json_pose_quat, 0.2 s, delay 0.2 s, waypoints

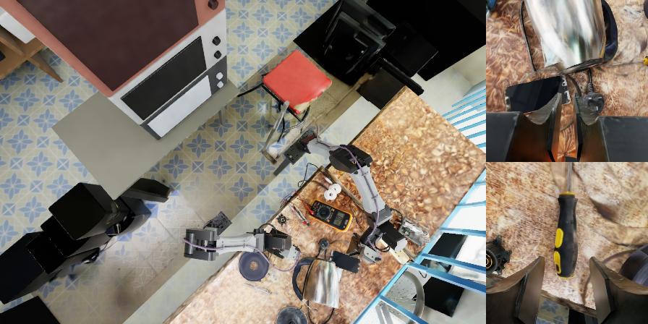R 247 -114 52, 53 24 -82, 41 -91 -1, 51. L 473 77 174, 21 -88 -42, -97 -24 2, 13. Camera 22 -125 1271, -13 13 -98, 68 73 0
{"right": {"position": [0.247, -0.114, 0.052], "rotation": [0.066, -0.932, -0.197, -0.297], "gripper": 0.051}, "left": {"position": [0.473, 0.077, 0.174], "rotation": [0.338, 0.666, -0.515, 0.421], "gripper": 0.013}}

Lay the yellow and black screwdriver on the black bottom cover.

{"right": {"position": [0.258, -0.111, 0.055], "rotation": [0.063, -0.926, -0.171, -0.331]}, "left": {"position": [0.474, 0.078, 0.173], "rotation": [0.341, 0.666, -0.510, 0.424], "gripper": 0.012}}
